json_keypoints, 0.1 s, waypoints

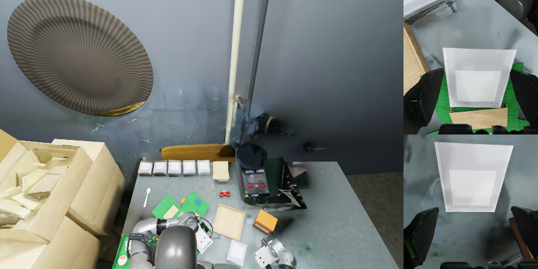R 112 -394 35, 10 -15 -98, 88 48 2, 82. L 150 -73 80, -36 -40 -84, -64 77 -9, 72. Camera -50 -46 1071, 66 -4 -75, -4 -100 1
{"right": {"points": [99.9, -376.6, 152.9, 67.3, -418.6, 33.8, 156.6, -369.8, 35.7]}, "left": {"points": [193.3, -24.8, 180.9, 120.3, -37.7, 75.8, 179.1, -108.4, 84.3]}}

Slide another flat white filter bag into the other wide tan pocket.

{"right": {"points": [100.8, -378.1, 154.8, 68.0, -420.7, 36.1, 157.6, -372.5, 37.6]}, "left": {"points": [196.9, -23.0, 177.1, 135.9, -52.4, 74.6, 173.8, -88.8, 75.9]}}
